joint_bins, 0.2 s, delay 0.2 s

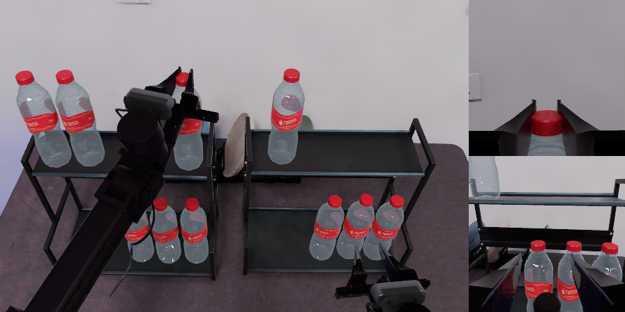R joints 5 43 23 23 0 0, 320 -275 283, 99 11 4, 11 -99 0, 47. L joints -26 114 130 0 -12 4, 529 83 543, 93 -25 26, -26 -97 -1, 22. Camera -129 -7 1030, 68 0 -73, 0 -100 1

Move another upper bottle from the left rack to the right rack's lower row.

128 128 128 128 128 128 133 128 128 129 128 129 128 28
